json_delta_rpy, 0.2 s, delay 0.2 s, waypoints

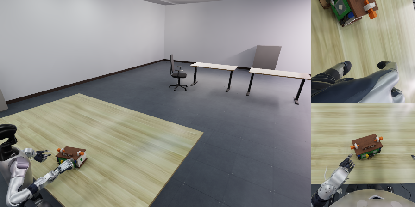R 241 -246 203, 70 29 -65, 71 -20 67, 40, tips -2 70 136, 0 124 134, -12 81 87, -26 81 86, -39 85 77. L 245 106 142, 93 -35 -6, 8 37 -93, 40, tips 0 71 135, 0 126 135, 12 82 88, 27 82 88, 40 85 79. Camera -206 -1270 1109, 76 50 -41, 55 -84 0

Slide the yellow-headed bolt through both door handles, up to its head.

{"right": {"position": {"x": 0.5, "y": -4.4, "z": 10.0}, "rotation": {"roll": -0.2, "pitch": -2.7, "yaw": 0.2}, "grip": 0.49, "thumb": {"thumb_x": 0.0, "thumb_y": 0.1, "thumb_z": 0.0}, "index": {"index_x": 0.0, "index_y": -0.1, "index_z": 0.0}, "middle": {"middle_x": 0.0, "middle_y": 0.0, "middle_z": -0.1}, "ring": {"ring_x": 0.0, "ring_y": 0.0, "ring_z": -0.1}}, "left": {"position": {"x": -1.2, "y": 29.1, "z": 15.0}, "rotation": {"roll": 15.5, "pitch": -4.2, "yaw": -3.7}, "grip": 0.49, "thumb": {"thumb_x": 0.1, "thumb_y": 0.2, "thumb_z": 0.0}, "index": {"index_x": 0.0, "index_y": -0.2, "index_z": 0.0}, "middle": {"middle_x": 0.0, "middle_y": 0.0, "middle_z": -0.1}, "ring": {"ring_x": 0.0, "ring_y": 0.0, "ring_z": 0.1}, "little": {"little_x": 0.0, "little_y": 0.0, "little_z": -0.1}}}
